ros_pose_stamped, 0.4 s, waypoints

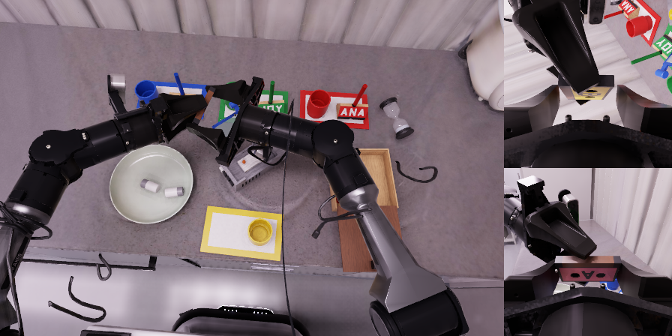R 437 69 278, 32 94 -15, 95 -32 3, 72. L 435 85 277, 54 -81 -22, 11 33 -94, 61. Camera 152 -26 762, 35 1 -94, 5 -100 1
right_pose: {position: {x: 0.4372, y: 0.0689, z: 0.2779}, orientation: {x: -0.610, y: -0.451, z: -0.534, w: 0.373}}
right_gripper: {position: 0.0720}
left_pose: {position: {x: 0.4355, y: 0.0849, z: 0.2773}, orientation: {x: -0.119, y: 0.773, z: -0.566, w: 0.262}}
left_gripper: {position: 0.0609}

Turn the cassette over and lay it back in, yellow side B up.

right_gripper: {position: 0.0316}
left_pose: {position: {x: 0.4359, y: 0.0821, z: 0.2789}, orientation: {x: -0.117, y: 0.770, z: -0.568, w: 0.267}}
left_gripper: {position: 0.0603}
